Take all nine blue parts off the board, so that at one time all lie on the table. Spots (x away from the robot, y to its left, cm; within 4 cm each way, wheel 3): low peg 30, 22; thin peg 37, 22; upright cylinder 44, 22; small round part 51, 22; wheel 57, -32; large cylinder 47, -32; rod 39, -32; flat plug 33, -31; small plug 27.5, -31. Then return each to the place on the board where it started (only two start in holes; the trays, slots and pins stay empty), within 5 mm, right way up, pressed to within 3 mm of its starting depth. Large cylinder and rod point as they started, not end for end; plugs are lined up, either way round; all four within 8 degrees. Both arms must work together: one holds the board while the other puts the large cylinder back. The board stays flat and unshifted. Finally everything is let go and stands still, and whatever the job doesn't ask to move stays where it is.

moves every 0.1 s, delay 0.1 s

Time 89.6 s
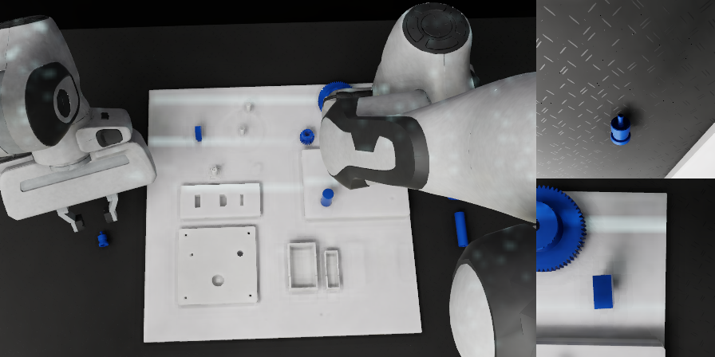C571 R546733343500600502600500505051e556601260 L443738310518574436596501528031e426609263

R488502509 L496499506494501498500
R490503507 L496499504495501498500
R493503506 L496499502496501499500
R495504505 L496499500497501499500
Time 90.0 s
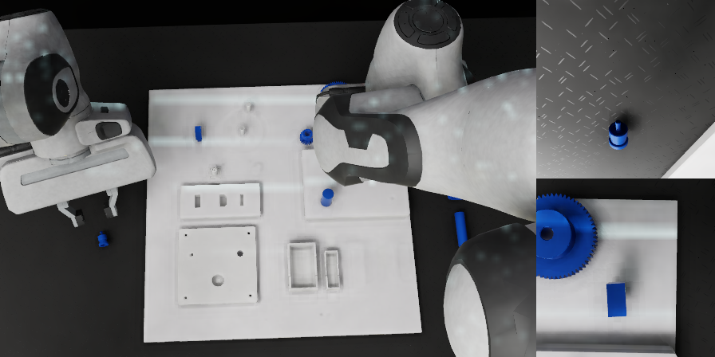C571 R544733344500600502600500505051e556601261 L442738312519573434596500528031e426611265

R496504504 L496498499497502499500
R496504504 L496497498497502499500
R496503504 L496498499
R496503505 L497499500
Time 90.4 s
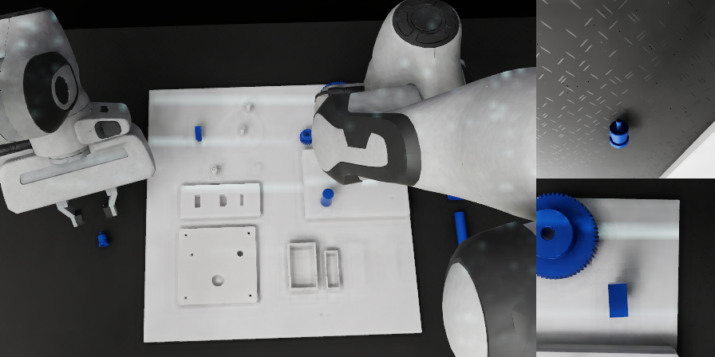C571 R544733344500600501600500505051e556602261 L442738311519571432596500528031e425612265

R497502504
R498502502
hold
hold
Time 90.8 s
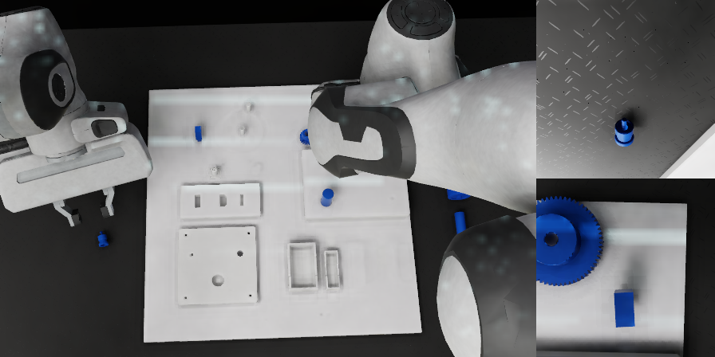C571 R543734345501600500600499505051e555603263 L441738311520570432596500527031e425612266

R500498499
R500498499
R500498499
R500498499
R500498499
R500498499
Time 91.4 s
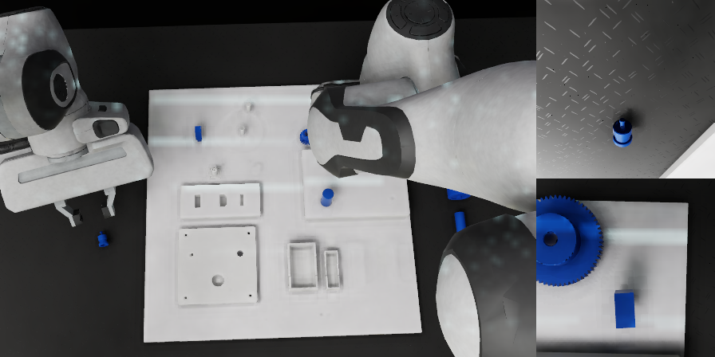C571 R543734345501600500600499505051e555603263 L442738311519570432596500527031e425613266

R500498499
R500498499
R500498499
R500498499
R500498499
R500498499
R500498499
R500498499
R500503503501499500494 L500508498
R500508508501498500494 L500517496
R500515512501496500489 L501523492
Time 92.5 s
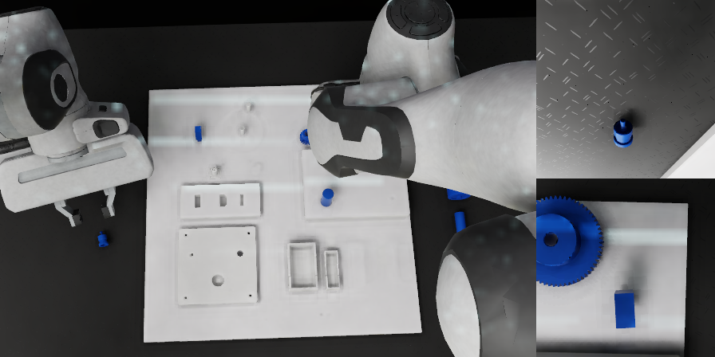C571 R543734345501600500600499505043e555603263 L442738311519570431596500527031e426613266

R499521515501495500489 L501527490
R499525516501495500491 L501527490
R500529515500495500506 L501522490
R501529514501495500500 L501517492
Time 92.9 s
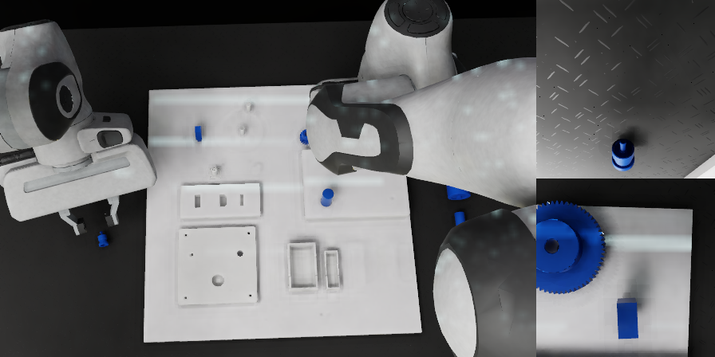C571 R542736347500600500600500506028e555604264 L442743309520569431596500527031e425615268

R501525512501495500500 L501512494
R501522510501495500500 L500509495
R502519509501495500500 L500508495
R502516509502496500500 L499507495
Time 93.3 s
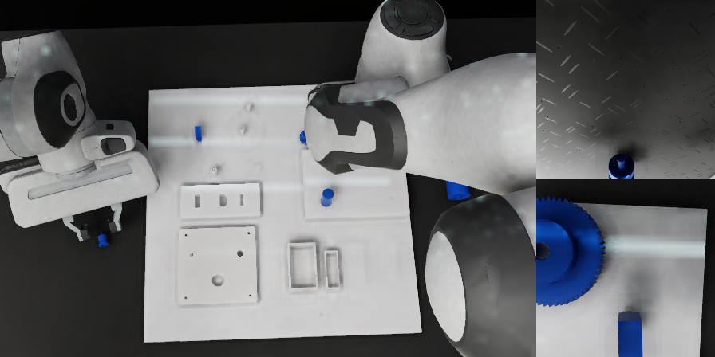C571 R542740348500600499600500507028e555607267 L443746308520569431596500527031e425616269

R502515509502496500500 L499507496
R502514508502496500500 L499507496
R502513508502496500500 L500507496
R502514508502497500500 L500507495
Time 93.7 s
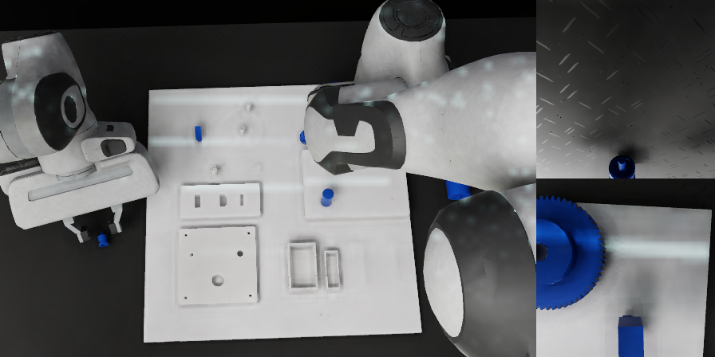C571 R542741348500600499600500508028e555608268 L443746308520569431596500527031e425616269

R502514507501497500500 L500507495
R502515507501497500500 L500506495
R502515506501497500500 L500505496
R502513506 L499505497
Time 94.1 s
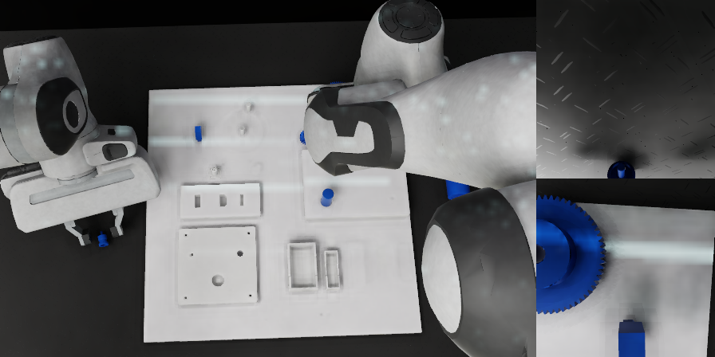C571 R542742349500600499600500509028e554609269 L443747307519570431596500527031e425616269

R502511506 L499504498
R502509505 L499504498
R502508505 L499504498
R502507505 L499504498
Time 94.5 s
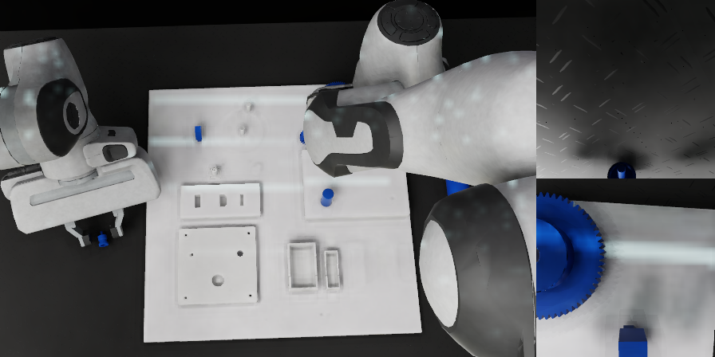C571 R542744349500600499600500509028e554610270 L443747307519570431596500527031e425616269

R502507505 L499503498
R502507504 L500502499
R503506503
R503503502
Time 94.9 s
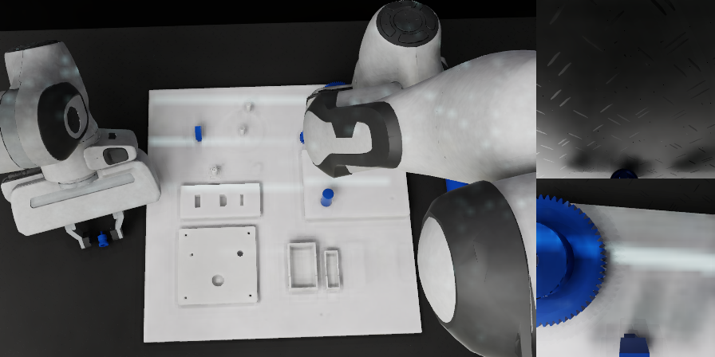C571 R542745350500600500599500511028e554611271 L443748306519570432596500527031e425616269

R502501501
R501498500
R500497500
R499498499
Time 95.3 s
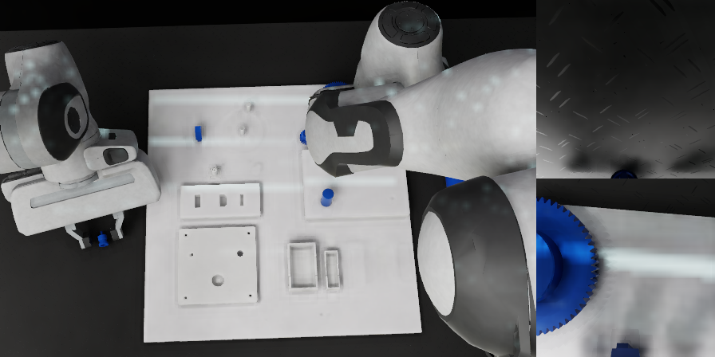C571 R543746350500600500599500511028e555611272 L443748306519571432596500527031e425616269

R499498499
R499498498
R499498498
R499498498
R499498498
R499498498
R500498498
R500498498
R500498498
R500498498
R500498498
R500498498
R500498498
R500498498
R500498498
R500499498 L500500500
L500501500
hold
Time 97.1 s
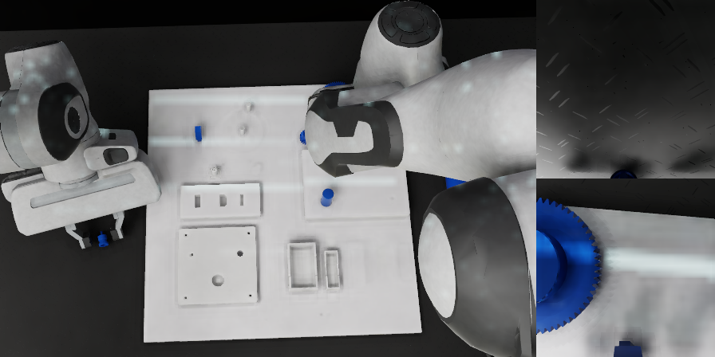C571 R542745350500600501599500511028e555611271 L443748306519571432596500527031e425616269

hold
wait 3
R500500501500500500494 L500501500500499500494
R500500501500500500494 L500501500500499500494
R500500501500500500489 L500501500500499500489
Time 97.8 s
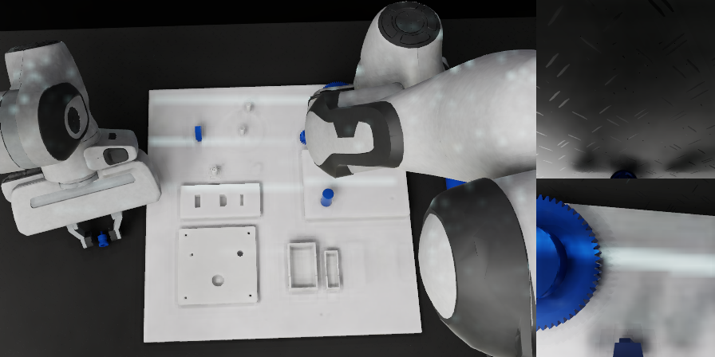C571 R542745350500600500599500511021e555611271 L443748306519571432596500527024e425616269

R500500501500500500491 L500501500500499500489
R500500501500500500490 L500501500500499500494
R500500501500500500494 L500501499500499500494
R500500501500500500495 L500501499500499500495
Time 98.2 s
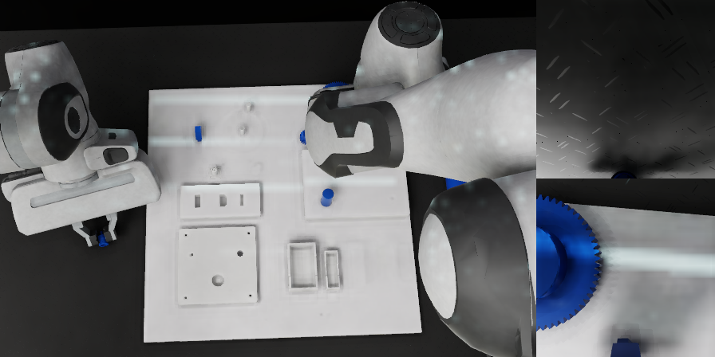C571 R542745350500600500599500511011e555611271 L443748306519571432596500527011e425616269

R500500501500500500495 L500501499500499500494
R500500501500500500504 L500501499500500500504
hold
hold
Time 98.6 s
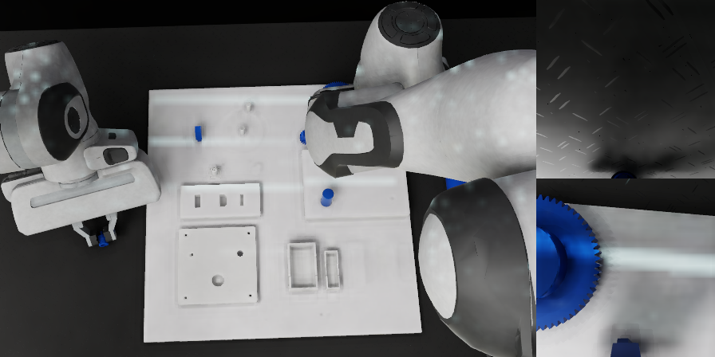C571 R542745350500600500599500511011e555611271 L443748306519571432596500527011e425616269

hold
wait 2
R501492500 L500501499500500500514
R501484499 L500501499500500500511
R506476488 L500501499500500500509
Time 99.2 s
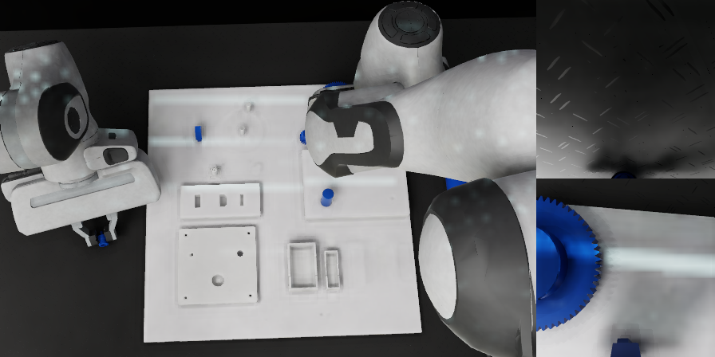C571 R542745350500600501599500511011e555610271 L443749306519571432596500527018e425616269

R511470476
R511477475 L501498500
R515484464 L501497500
R518491457 L501497500
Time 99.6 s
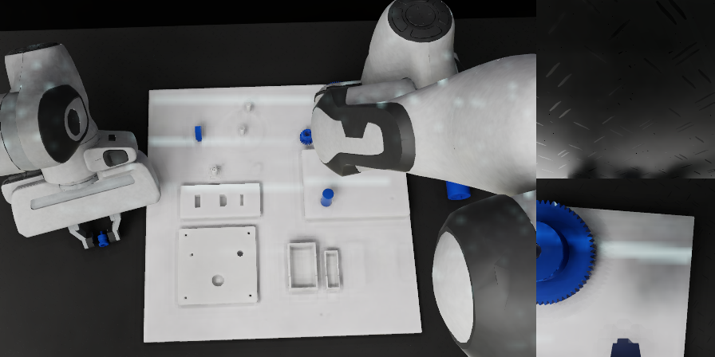C571 R545738347501600501599499510011e556606266 L443749306519571432596500527023e425617269

R520496452 L501497500
R521498450 L501497500
R522498449 L501497500
R521497450 L501498500
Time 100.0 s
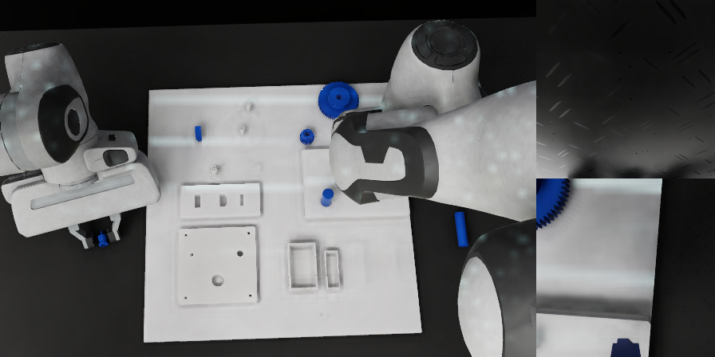C571 R551737336501600499599499510011e558601260 L443749306519571432596500527023e425617269

R522496450 L501498500
R522495450 L501498500
R522495450 L501498500
R522495450 L501498500
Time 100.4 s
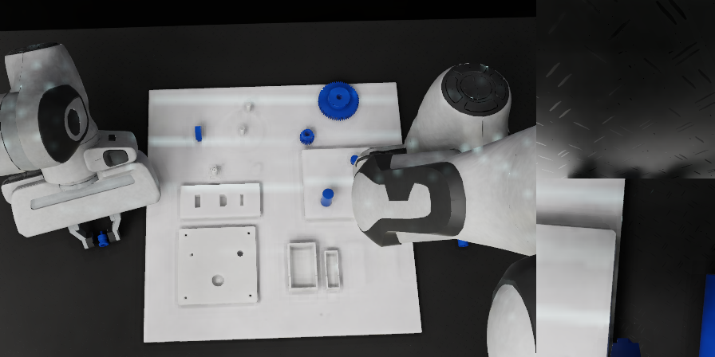C571 R557737323501600498599499511011e561596254 L443749306519571432596500527023e425617269

R523495450 L501498500
R523495451 L501498500
R523495451 L501498500
R522496454 L501498500
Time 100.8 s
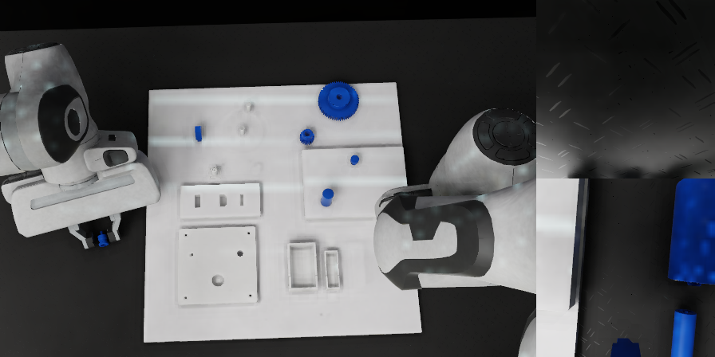C571 R564737309501600498599500511011e563593248 L443749306519571432596500527023e425617269

R519496461 L501498500
R516502469 L501498500
R512507476 L501498500
R509508484 L501498500
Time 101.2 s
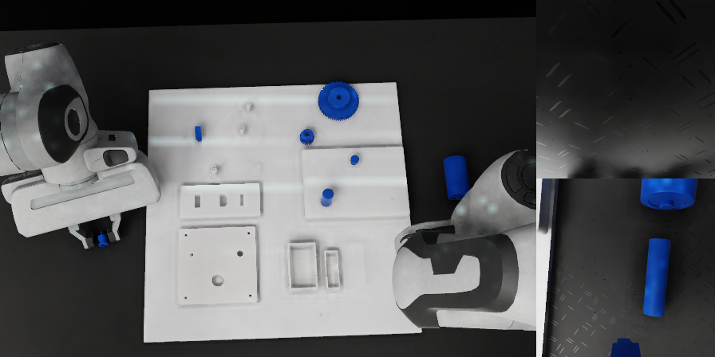C571 R569738299501600498599500512011e564591243 L443749306519571432596500527023e425617269

R506511490 L501498500
R505513495 L501498500
R505516498 L501498500
R505518499 L501498500
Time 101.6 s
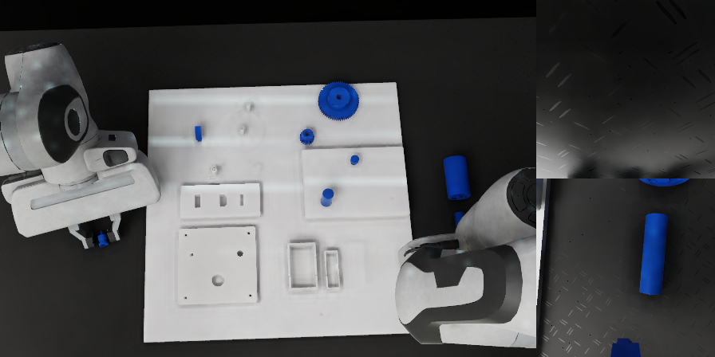C571 R570739296500600500599500512011e565591243 L443749306519571432596500527023e425617269

R505518499 L501498500
R505518500 L501498500
R505517501 L501498500
R506515502 L501498500
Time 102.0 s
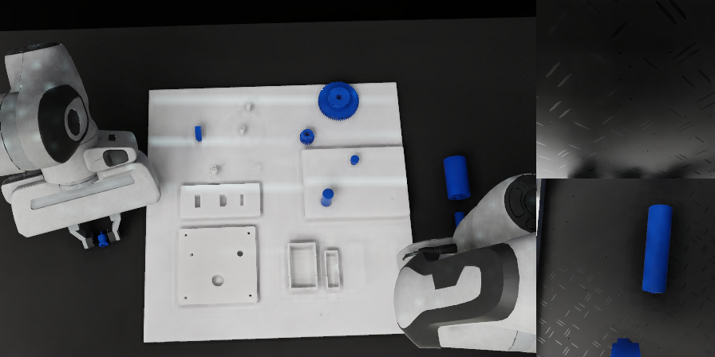C571 R570741295500600500599500511011e565592246 L443749306519571432596500527023e425617269

R506514502 L501498500
R506513503 L501498500
R506513504 L501498500
R506512504 L501498500
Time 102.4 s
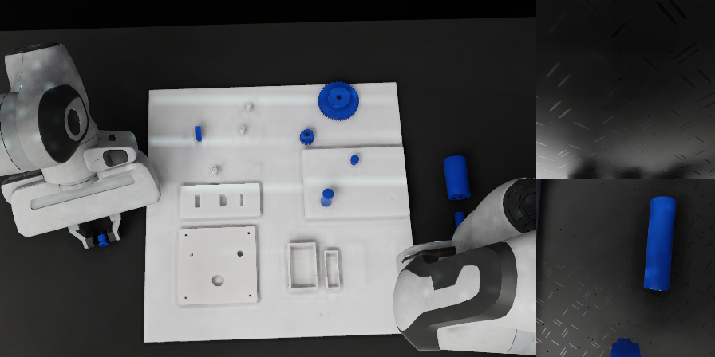C571 R570743295500600500599500511011e566593247 L443749306519571432596500527023e425617269

R506512504 L501498500
R506512504 L501498500
R506512504 L501498500
R506511504 L501498500
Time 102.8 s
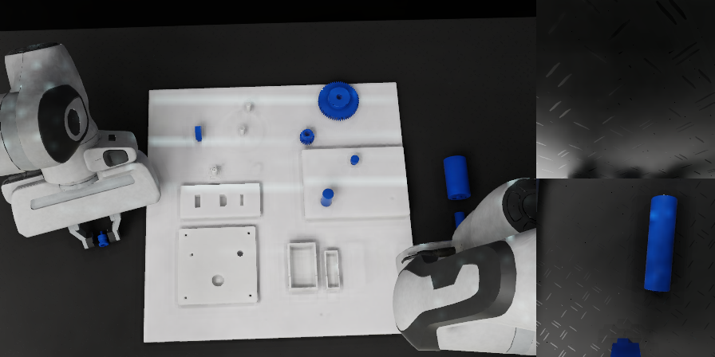C571 R570743295500600500599500511011e566593248 L443749306519571432596500527023e425617269

R506511503 L501498500
R506511503 L501498500
R506511503 L501498500
R505510503 L501498500
